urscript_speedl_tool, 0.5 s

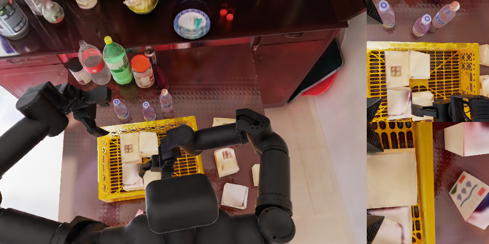R -155 1239 232, -35 92 -20, -93 -36 -5, 94. L -294 982 391, 34 94 3, 9 0 -100, 103. Camera 1313, -2 93 37, 100 2 0

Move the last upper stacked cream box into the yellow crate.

speedl(in_tool([0.010, 0.025, -0.046, 0.00, 0.00, 0.00]), a=5) # right
rq_move(26) # right
speedl(in_tool([0.000, 0.000, 0.000, 0.00, 0.00, 0.00]), a=5) # left
rq_move(1) # left
